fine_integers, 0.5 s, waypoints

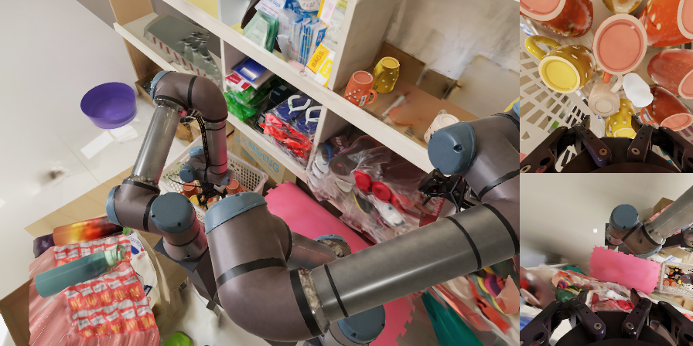R 253 -344 1077, 0 0 -100, -1 100 0, 88. L 303 414 330, -29 -42 -86, 84 -54 -2, 83. Camera -248 -144 1723, 49 28 -82, 49 -87 0
25343,-34394,107697,167,-31387,-75,8758,30274,41357,33007,24759,13605,-6958,8322

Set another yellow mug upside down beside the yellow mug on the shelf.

25367,-34399,107695,167,-31387,-72,8760,30316,34890,34554,20677,15993,-7525,8253
